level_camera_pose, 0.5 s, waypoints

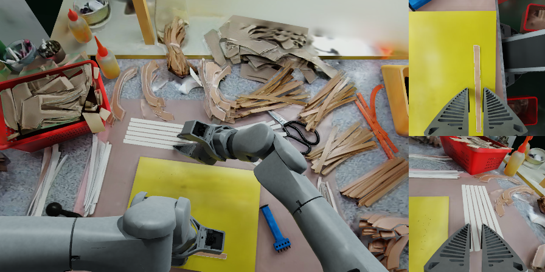R -104 810 391, -62 69 37, 35 -18 92, 24. L -80 802 99, 0 100 -1, -14 0 -99, 30. Camera 834, -4 89 45, 100 4 0
R474702348438569537535482592024 L480701275500600499486500401030

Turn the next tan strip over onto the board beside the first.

R479703346438570537535483592024 L480699275500600500486500401032
